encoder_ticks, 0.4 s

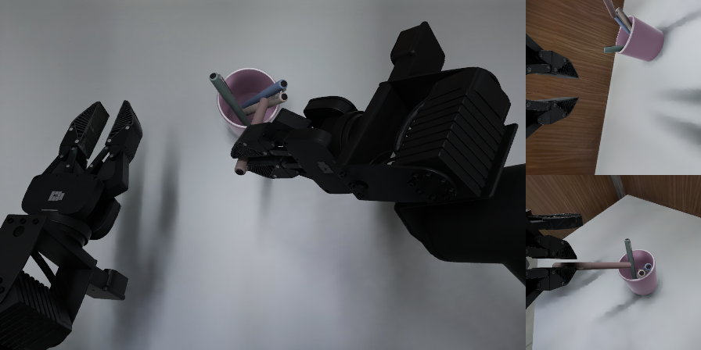R joints -28 -28 38 -116 -150 1 -77, 391 47 206, 9 65 -76, -57 -59 -58, 13. L joints -41 77 -82 -135 -102 15 -51, 445 215 195, 88 -11 -47, 3 98 -17, 33. Camera 301 14 702, 14 4 -99, 0 -100 -4
1725,1727,2483,725,338,2054,1176,13,1579,2924,1109,514,882,2215,1471,33

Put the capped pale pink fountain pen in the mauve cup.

1756,1780,2376,807,172,1937,1208,0,1579,2924,1109,514,882,2216,1471,34
